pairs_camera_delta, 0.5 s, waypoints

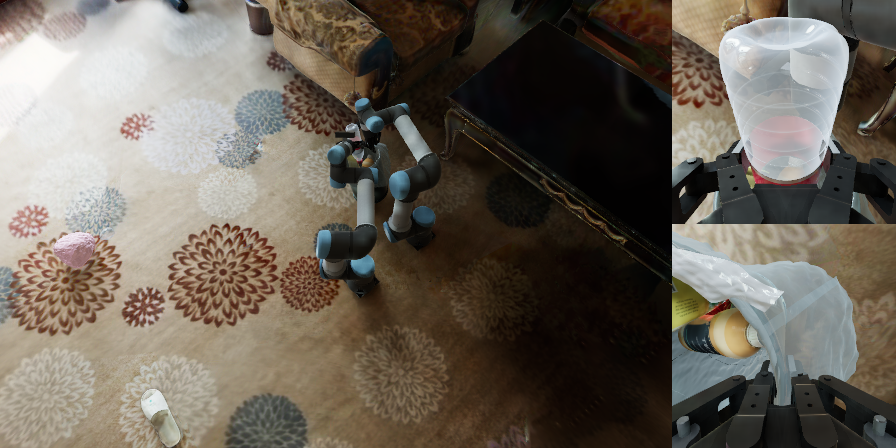R 203 -393 2507, 26 64 72, 68 -65 33, 7. L 94 -404 2351, 34 -36 87, 94 7 -33, 57. Camera 2345, 0 -46 -89

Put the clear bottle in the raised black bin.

R: position x=+0 y=+0 z=+0 rotation rx=+0.0 ry=-0.1 rz=+0.0 grip=-7 | L: position x=+32 y=+58 z=+53 rotation rx=+0.1 ry=+1.8 rz=-1.9 grip=-40
